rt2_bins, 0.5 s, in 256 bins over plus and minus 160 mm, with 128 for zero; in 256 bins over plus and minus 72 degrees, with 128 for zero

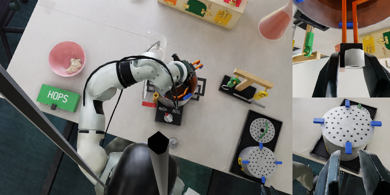R 116 -365 105, 79 31 -53, 37 -93 1, 21. L 358 -7 185, 52 -35 -78, 56 83 0, 26. Camera 87 24 936, 18 7 -98, 38 -92 0

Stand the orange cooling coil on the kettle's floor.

0 128 128 128 128 128 128 187 128 128 112 128 128 128 255
